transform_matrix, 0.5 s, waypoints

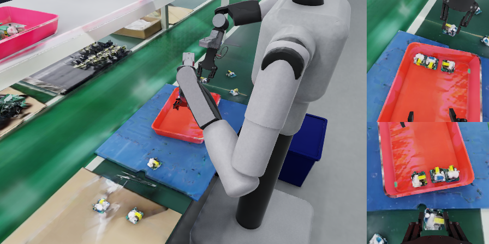R 363 -214 82, 2 54 -84, 100 -4 0, 36. L 330 22 82, 25 -52 -82, -90 -43 -1, 69. Camera -49 784 715, 36 -68 -64, -89 -46 0
right matrix: 0.028 0.999 0.023 0.363 0.839 -0.036 0.543 -0.214 0.543 0.004 -0.840 0.082; gripper: 0.036
left matrix: 0.347 -0.903 0.253 0.330 -0.741 -0.430 -0.516 0.022 0.575 -0.009 -0.818 0.082; gripper: 0.069

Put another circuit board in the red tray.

right matrix: -0.038 0.999 -0.016 0.373 0.865 0.041 0.501 -0.164 0.501 0.005 -0.866 0.083; gripper: 0.026
left matrix: 0.464 -0.799 0.382 0.326 -0.621 -0.601 -0.502 0.113 0.631 -0.004 -0.775 0.081; gripper: 0.070
